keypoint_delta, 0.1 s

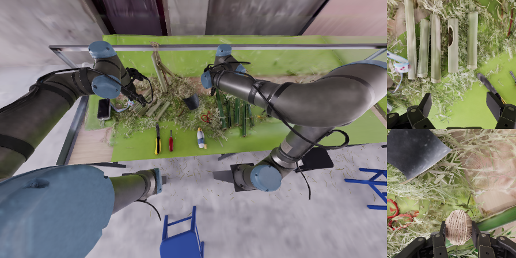R 178 659 578, 1 100 0, 31 0 95, 42. L -313 567 398, 1 100 1, 89 -1 -46, 87. Camera 760, 4 92 38, 100 -4 0

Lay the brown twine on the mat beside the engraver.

R501501419512500539490500461 L500500500504500498496500502
